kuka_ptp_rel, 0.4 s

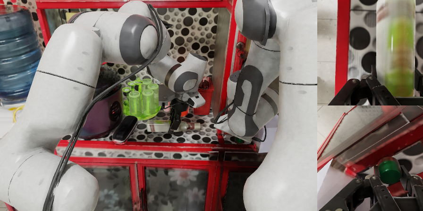R joints 18 21 -22 -142 -42 176 75, 521 -271 21, 26 -18 -95, 59 81 0, 35. L joints -24 39 -4 -100 21 128 44, 580 13 21, -1 30 -96, 100 5 0, 52. Camera -317 -4 709, 84 6 -54, 6 -100 -2

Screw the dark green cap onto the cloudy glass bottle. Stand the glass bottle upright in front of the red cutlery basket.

R: PTP_REL {A1 -4.65, A2 -10.50, A3 6.27, A4 -4.87, A5 5.14, A6 -3.68, A7 -15.94}
R: GRIP(0.1)
L: PTP_REL {A1 6.03, A2 -6.98, A3 -3.23, A4 -8.86, A5 -7.51, A6 10.36, A7 4.15}
L: GRIP(12.1)
